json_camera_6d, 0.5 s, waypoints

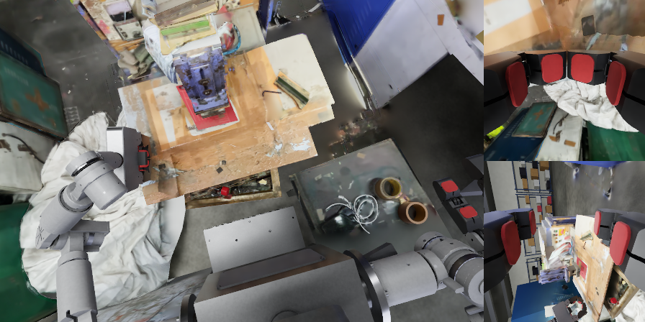R 527 33 674, -25 -85 47, 9 47 88, 106. L -343 -14 1002, -5 -4 100, -3 100 4, 1. Camera 1001, 0 -17 -98
{"right": {"position": [0.527, 0.033, 0.674], "rotation": [0.965, -0.260, 0.041, 0.088, 0.466, 0.880], "gripper": 0.106}, "left": {"position": [-0.343, -0.014, 1.002], "rotation": [0.998, 0.024, 0.053, -0.026, 0.999, 0.038], "gripper": 0.001}}

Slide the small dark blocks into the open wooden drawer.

{"right": {"position": [0.527, 0.033, 0.674], "rotation": [0.965, -0.260, 0.042, 0.087, 0.466, 0.881], "gripper": 0.106}, "left": {"position": [-0.344, -0.018, 1.009], "rotation": [0.998, 0.025, 0.052, -0.027, 0.999, 0.040], "gripper": 0.000}}
